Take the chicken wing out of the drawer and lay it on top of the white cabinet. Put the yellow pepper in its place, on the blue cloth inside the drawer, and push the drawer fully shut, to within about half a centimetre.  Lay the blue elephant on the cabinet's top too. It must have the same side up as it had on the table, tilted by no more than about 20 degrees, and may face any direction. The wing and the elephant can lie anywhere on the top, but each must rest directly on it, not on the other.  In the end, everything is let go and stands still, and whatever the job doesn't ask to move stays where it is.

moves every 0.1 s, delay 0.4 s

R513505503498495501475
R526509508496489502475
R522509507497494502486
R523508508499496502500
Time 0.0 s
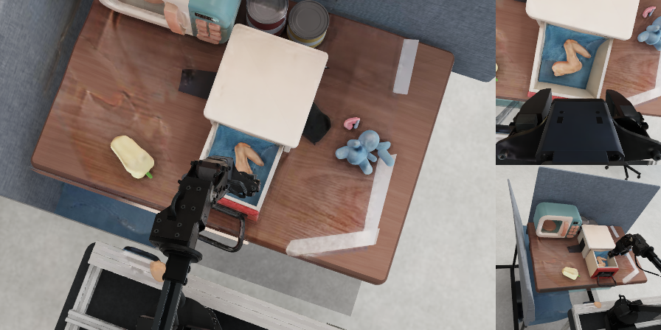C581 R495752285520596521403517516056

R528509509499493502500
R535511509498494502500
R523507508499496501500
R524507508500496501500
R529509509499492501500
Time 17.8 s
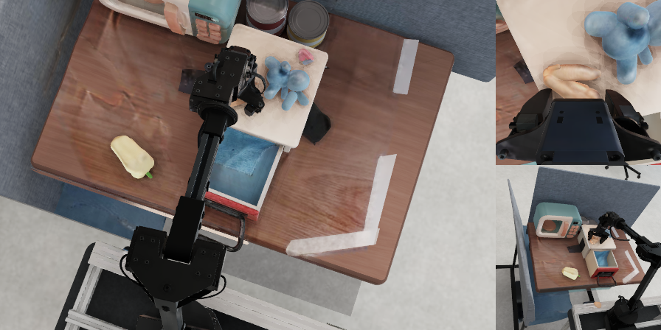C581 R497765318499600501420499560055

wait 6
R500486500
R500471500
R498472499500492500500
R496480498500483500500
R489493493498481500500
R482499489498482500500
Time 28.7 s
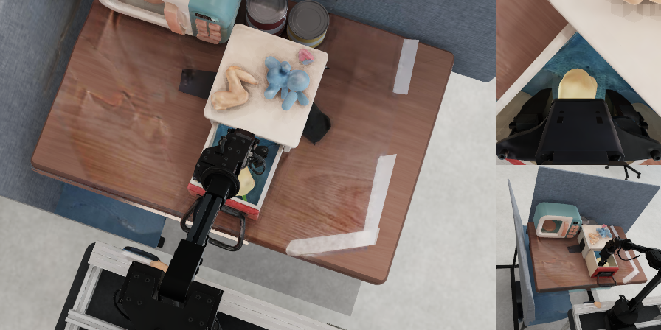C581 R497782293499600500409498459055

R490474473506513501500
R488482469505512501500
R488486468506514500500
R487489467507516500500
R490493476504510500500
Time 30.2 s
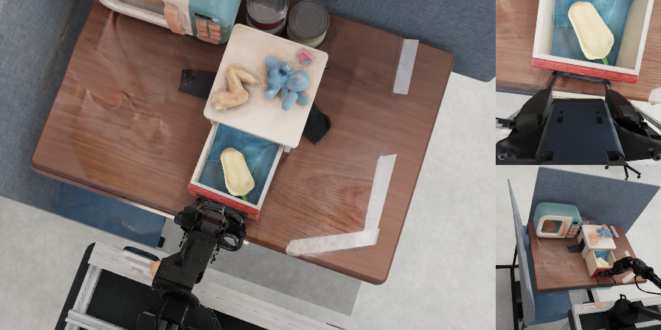C581 R489771274506595530403499524055

R515497535506500496500
R516496537507500496500
R516496537508500496500
R515496535508500496500
R514496532507500496500
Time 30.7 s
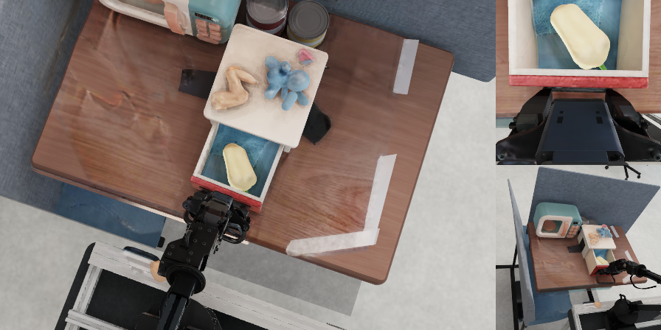C581 R492778281511593534406498535056

R511495525506500497500
R510495521505500497500
R509495519505500497500
R508495518505500498500
R508495516505500498500
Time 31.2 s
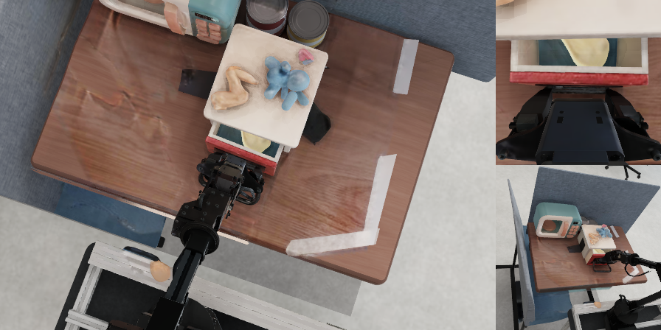C581 R498778296515589542406499535056

R507495513504500498500
R506495512504501498500
R506495513505501497500
R506495513506500497500
R505495513505499497500
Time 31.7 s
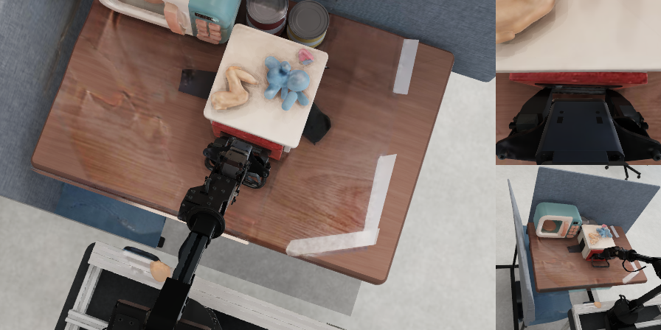C581 R500778301516587546406500535056

R504495510504499498500
R503494508503500499500
R503494507503500499500
R502495506503500499500
R503494506503500499500
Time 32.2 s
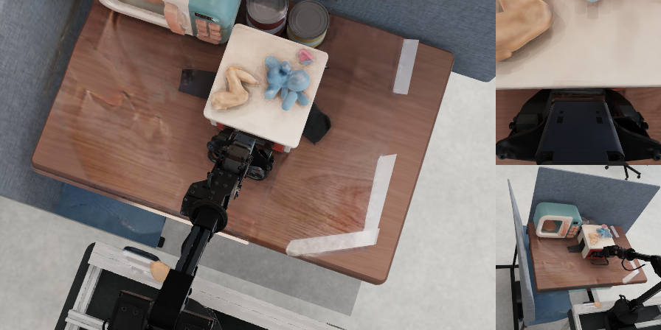C581 R501778303518585549407500536056

R503494507503500498500
R502495505
R501497503
R501498503
R500499502
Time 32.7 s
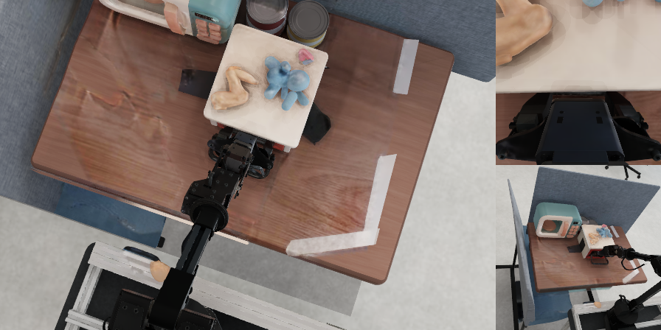C581 R502778304519585549407499536056

R501497503
R501499502
hold
hold
hold
R494497487499499500500
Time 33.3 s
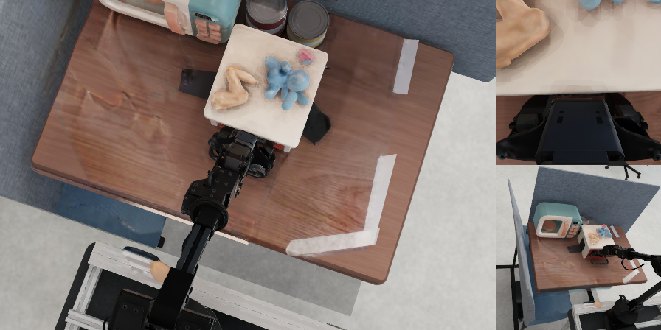C581 R502778304519585549407499537056

R489494474498499501500
R491498476497500501500
R487492470496501502500
R483484460494500503500
R483475462496500503500
R487472469498501503500
R491488479496501502500
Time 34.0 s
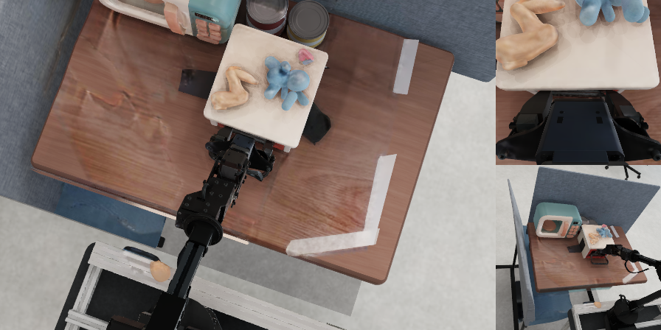C581 R501772301521581554407501536056

R494501488496500502500
R495509492495500503500
R496511491494501503500
R496510491494501503500
R496510491494501503500
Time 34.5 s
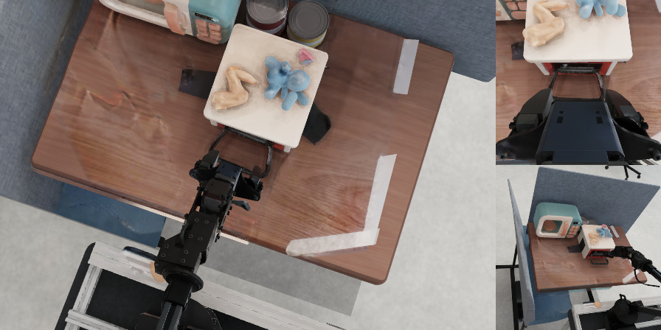C581 R497758292522580556407500536056

R497507494497500502500
R499505496
R499504497
R499502498
R499501498
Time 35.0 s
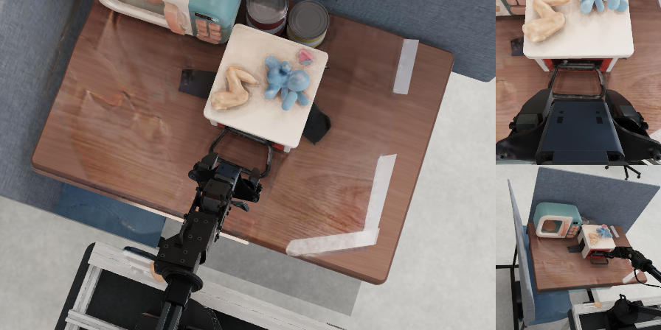C581 R497759291521581555407500536056

hold
hold
hold
hold
hold
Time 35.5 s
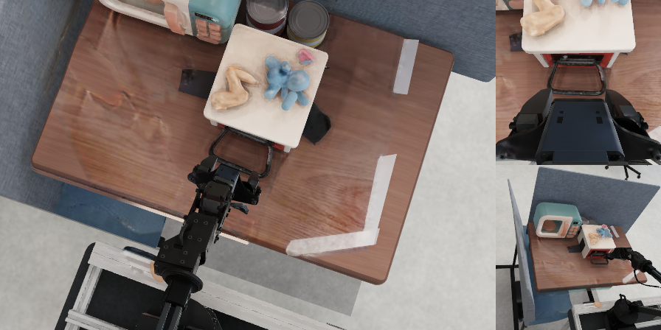C581 R496760290520582553407500536056

hold
hold
hold
hold
hold
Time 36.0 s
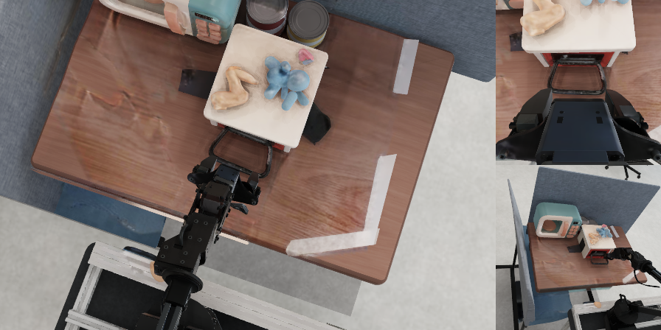C581 R496760290520582553407500536056

hold
hold
hold
hold
hold
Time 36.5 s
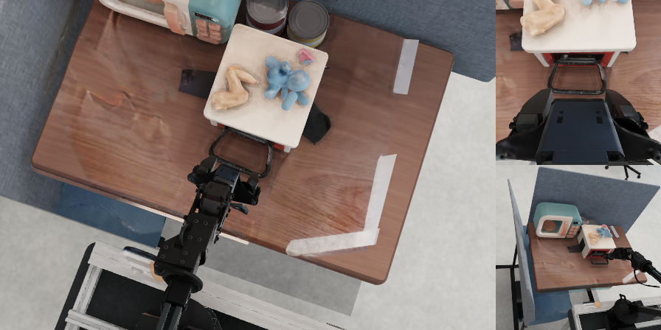C581 R496760290520582553407500536056

done
